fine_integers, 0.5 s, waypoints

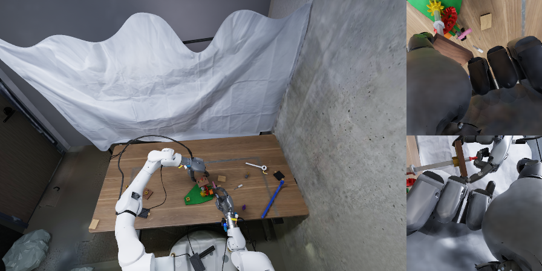R 387 -109 276, 38 78 50, -87 12 48, 42, tips -73 -140 221, -72 -192 222, -31 -144 124, -10 -148 121, 4 -150 111. L 513 -17 238, 3 0 -100, 39 -92 1, 63, tips -60 126 229, -59 203 230, -23 143 133, -4 147 129, 11 154 118. Camera -90 -40 1311, 67 -1 -75, -6 -100 -3
38698,-10892,27648,-3123,11331,15260,4228,-7320,-13967,22054,-7197,-19205,22178,-3140,-14393,12426,-994,-14815,12136,428,-14951,11076,51347,-1681,23798,30755,6186,459,6313,-5958,12585,22871,-5923,20272,22997,-2280,14324,13314,-355,14706,12926,1059,15438,11752

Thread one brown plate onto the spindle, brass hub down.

38726,-10883,27624,-3119,11334,15259,4470,-7287,-14034,22046,-7194,-19195,22177,-3142,-14400,12415,-988,-14802,12157,423,-14969,11059,51411,-1677,22435,30712,6188,435,2034,-5960,12574,22872,-5928,20281,22996,-2284,14330,13303,-355,14706,12926,1053,15450,11739
